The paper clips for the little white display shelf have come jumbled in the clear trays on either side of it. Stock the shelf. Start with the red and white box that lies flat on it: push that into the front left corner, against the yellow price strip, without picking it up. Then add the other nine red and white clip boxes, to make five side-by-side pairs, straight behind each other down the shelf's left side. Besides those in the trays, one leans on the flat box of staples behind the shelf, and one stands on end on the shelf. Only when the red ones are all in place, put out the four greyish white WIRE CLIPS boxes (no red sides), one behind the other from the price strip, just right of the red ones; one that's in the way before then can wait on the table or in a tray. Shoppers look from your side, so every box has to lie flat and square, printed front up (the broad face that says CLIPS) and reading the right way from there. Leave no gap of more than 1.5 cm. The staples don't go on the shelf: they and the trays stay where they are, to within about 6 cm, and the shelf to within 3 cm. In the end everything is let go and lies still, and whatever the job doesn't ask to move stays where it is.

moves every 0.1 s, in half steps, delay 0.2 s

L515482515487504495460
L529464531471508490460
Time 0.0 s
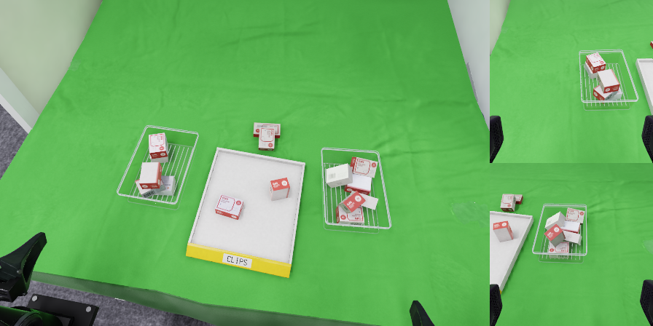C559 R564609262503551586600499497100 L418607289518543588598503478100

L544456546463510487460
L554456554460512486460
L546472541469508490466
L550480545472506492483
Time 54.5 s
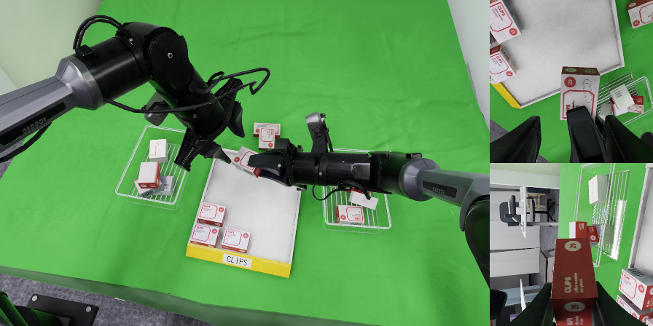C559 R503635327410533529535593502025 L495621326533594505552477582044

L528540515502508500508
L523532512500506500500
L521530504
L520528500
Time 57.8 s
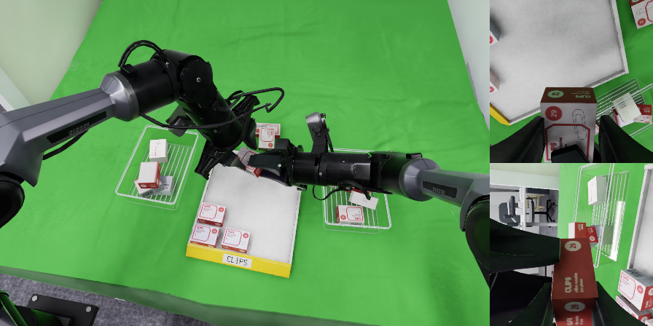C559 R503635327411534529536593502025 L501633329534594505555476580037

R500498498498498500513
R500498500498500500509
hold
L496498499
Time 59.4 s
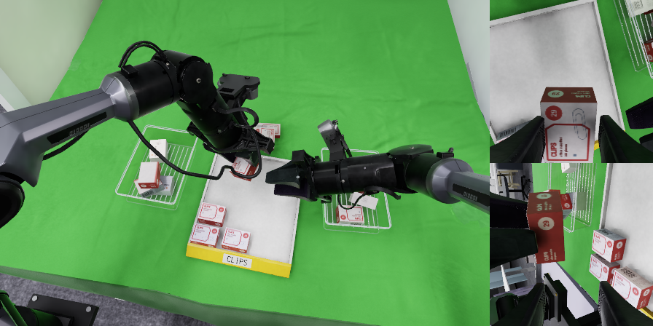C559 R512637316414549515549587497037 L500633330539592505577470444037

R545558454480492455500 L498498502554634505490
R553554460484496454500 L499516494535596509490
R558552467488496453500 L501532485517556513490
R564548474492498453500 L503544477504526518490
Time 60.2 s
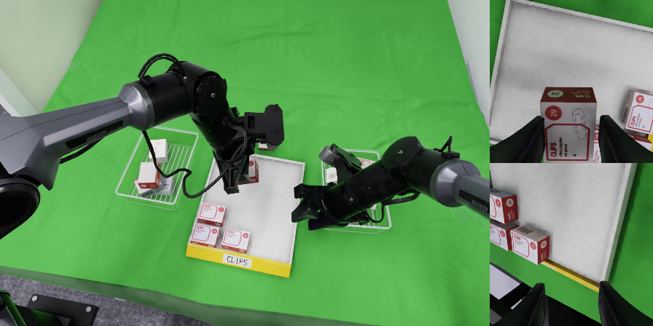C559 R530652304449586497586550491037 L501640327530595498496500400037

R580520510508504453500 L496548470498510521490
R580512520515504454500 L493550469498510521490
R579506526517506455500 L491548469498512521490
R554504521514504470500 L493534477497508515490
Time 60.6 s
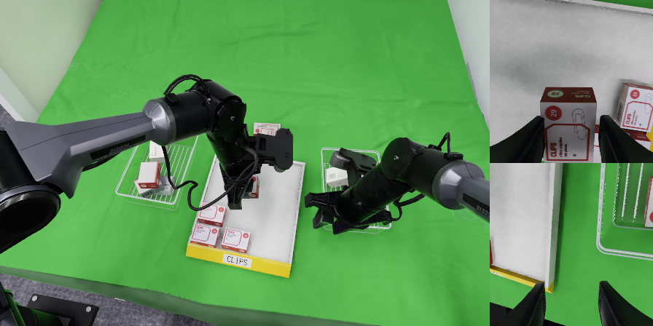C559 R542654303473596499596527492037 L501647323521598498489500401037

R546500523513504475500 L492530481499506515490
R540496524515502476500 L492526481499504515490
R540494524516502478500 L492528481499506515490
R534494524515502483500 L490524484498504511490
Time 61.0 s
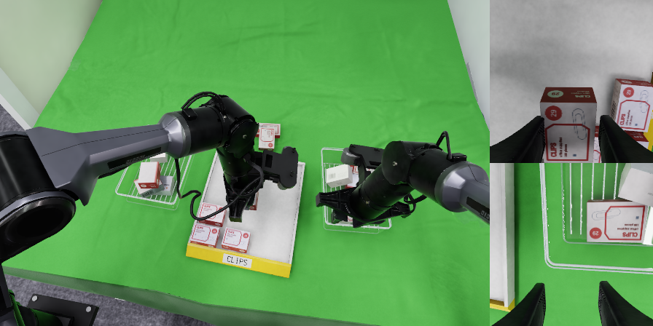C559 R551654306489599506599511492037 L501652320514599498483500401037

R524506517512502487500 L491520486498504511490
R515514515509502492500 L493518487498502509490
R513520512507502494500 L494518489500502508490
R509524506505502495500 L494518489500502508490
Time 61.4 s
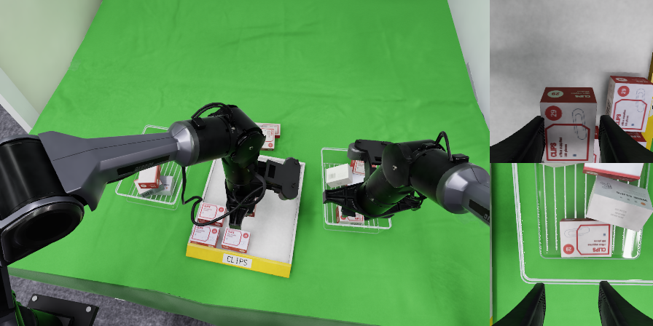C559 R555653309497599512600504492037 L500654318510599498480500402037

R511528504503502493500 L494518489498502509490
R511528504503500493500 L494518489498502509490
R509526502 L494516489500502508490
R506522501 L494510491499500506490
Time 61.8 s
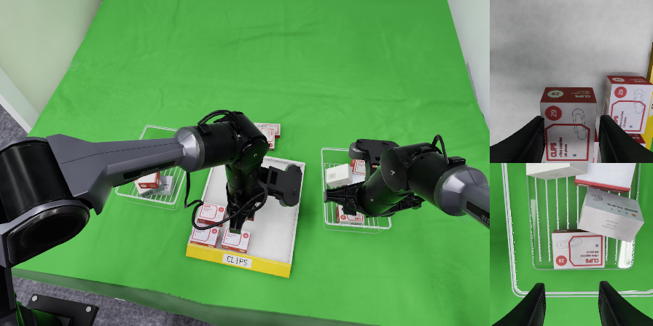C559 R557655311500599515600501491037 L500656317507600498478500402037

R502518500 L494508493
R502516498 L493506497
R502516498 L493506497
R502514498 L493508497
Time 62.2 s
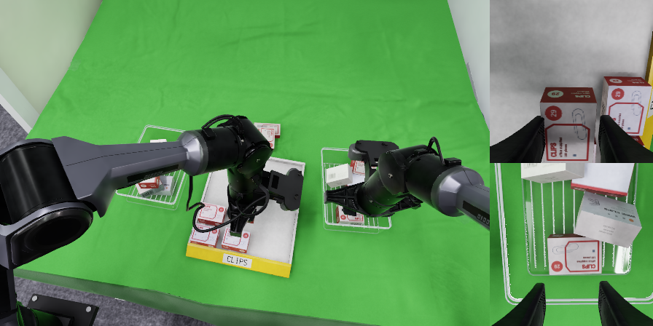C559 R557656311501599516600500492037 L500657316505600499477500403037

R502514498 L493506497
R502512498 L493506497
R502508498 L495502497
hold
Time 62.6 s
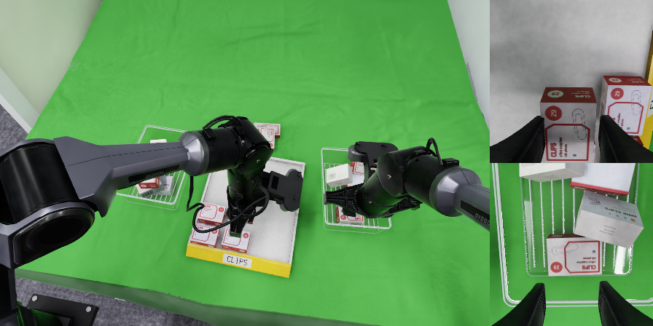C559 R557657311502599516600500492037 L500657316504600498477499403037

hold
hold
hold
R502508502488500501532 L502508500
R503514503474500501532 L504518499
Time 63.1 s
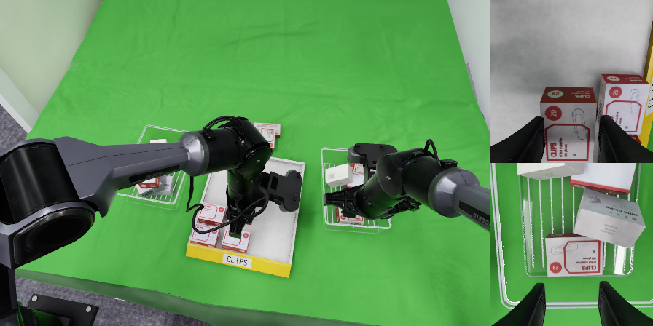C559 R557658311502599516600500492037 L499657315504600498478498403037

R501524504474500501518 L504524499
R500528502480500502500 L504528499
R498532500488500502500 L506524501
R499530504 L509522502
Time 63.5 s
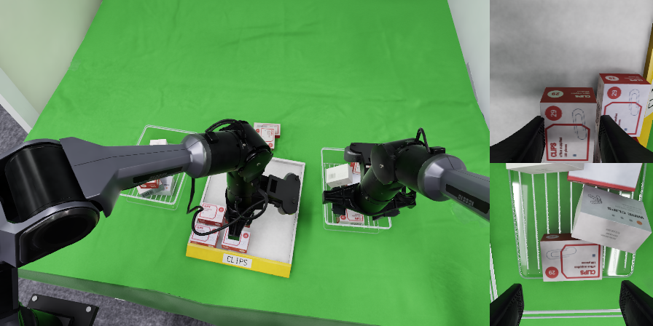C559 R558661311502600505600498492069 L498660315502600496478497402037

R497524507 L509518502
R498512511 L509510502
R497510507 L506508501
R499512504 L506508501
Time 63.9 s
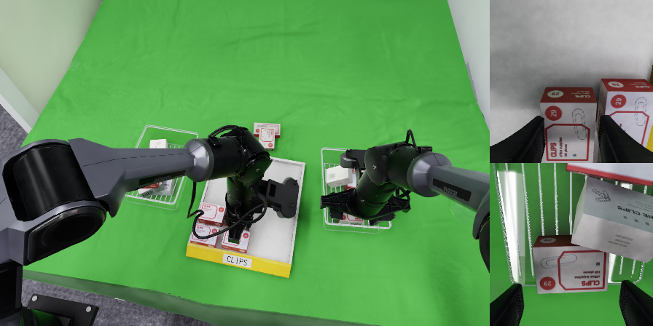C559 R558667311502600501600498493069 L498664315502600496478497402037

R498516502 L506510501
R498516500 L506510501
R500518500 L506510501
R500512500 L506508501
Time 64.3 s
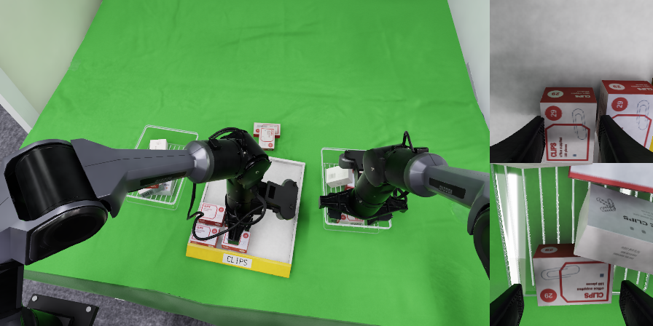C559 R558669312502600502600498493069 L498665315502600496478497402037

R500506500 L506504501
L506504501
L506504501
L506504501
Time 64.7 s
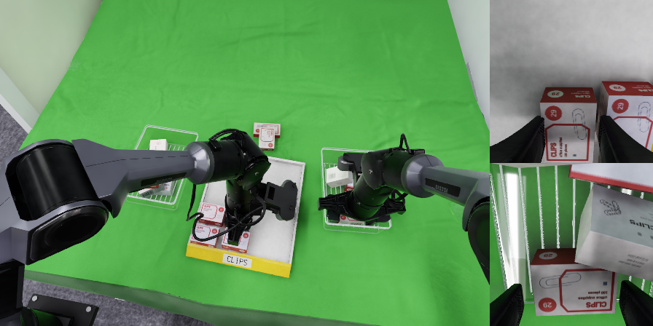C559 R558671312502600502600498493069 L498665314502600496478497402037

L506504501
L506504501
L506504501
L506504501
L504504501
L504502501
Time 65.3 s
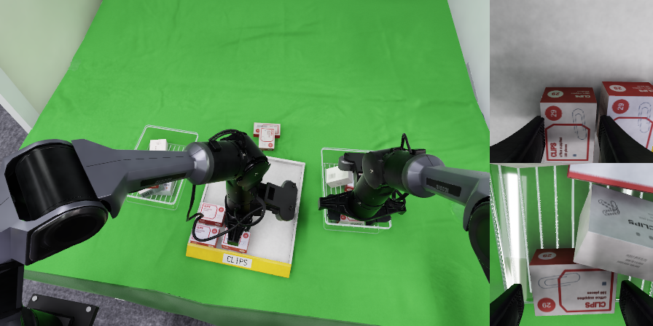C559 R558671312501600502600499492069 L498666315502600497478498402037

L502504502
L502504502
hold
hold
hold
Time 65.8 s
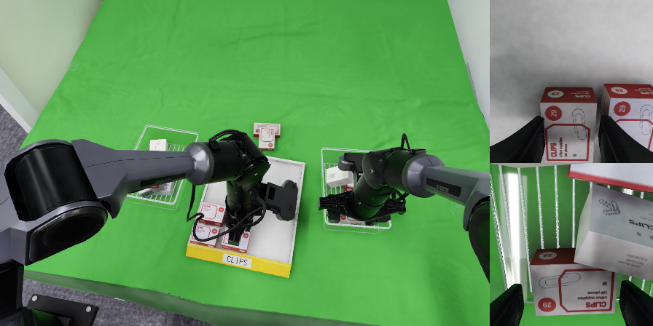C559 R558671312501600502600499493069 L499666315503600497478498403037

hold
hold
hold
hold
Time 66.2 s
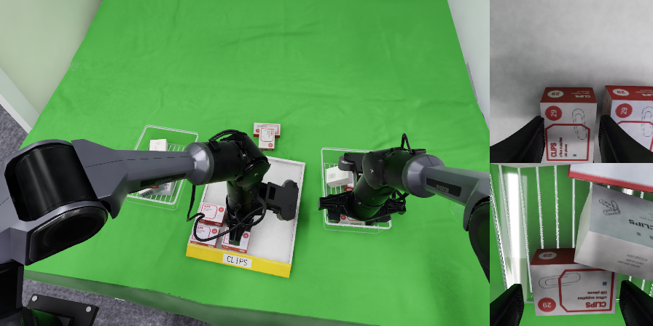C559 R558671312501600502600499492069 L499666315504600498478499402037

R500500500500500500475 L500502498498500500514
R500500500500500500475 L500502498500500500507
R500500498500500500486
R500500500500500500492 L498488498
R500500500500500500492 L500484498
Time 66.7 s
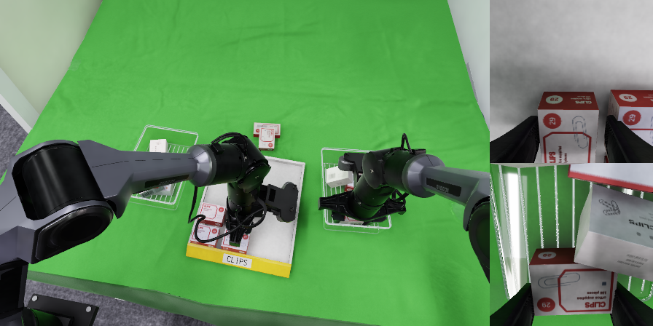C559 R558671312501600502600499492052 L499668315503600497478498403044

R500500500500500500493 L500486498
L500486500
R495476497 L500458500
R488454492 L500430500
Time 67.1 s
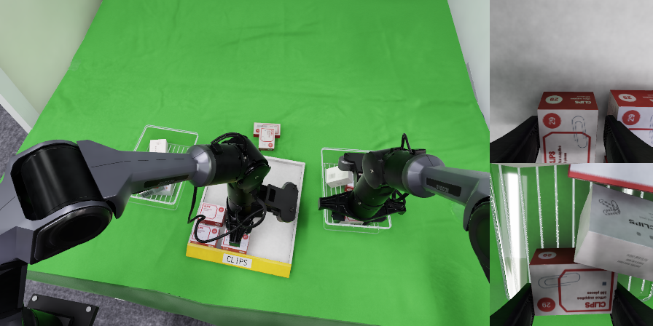C559 R558671312501600502600499492051 L499667315504600498478499403044

R486438493 L482430522500492498500
R487434495 L466442544501484496500
R485440499 L456462554501480496500
R489440504 L445472561501476496500
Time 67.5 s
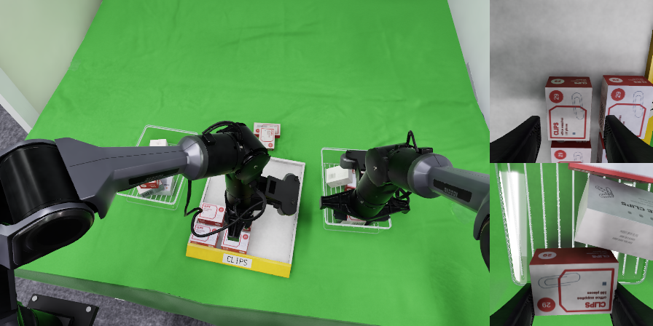C559 R557664310502600500600498493051 L498657317505600499480500402044

R491438508 L438476556500476498500
R493440508 L439480550500478498500
R487458488504498501490 L434482547500478498500
R481478469502496502490 L428484544500478498500
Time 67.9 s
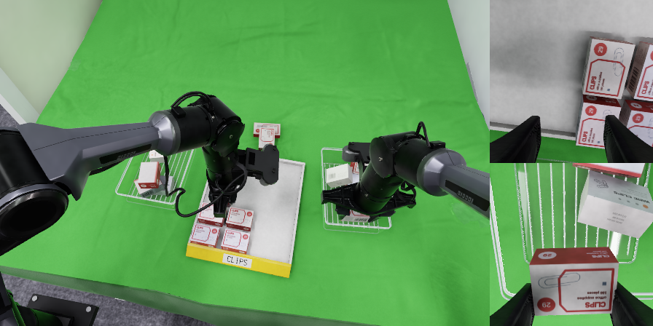C559 R557656310502600500600498493051 L489653327508600501494501400044

R477492460502494502490 L433486539498478500500
R480500453500492500490 L428488538498478500500
R481500451502492500490 L424490535498476500500
R483500459504494501490 L424494526496478501500
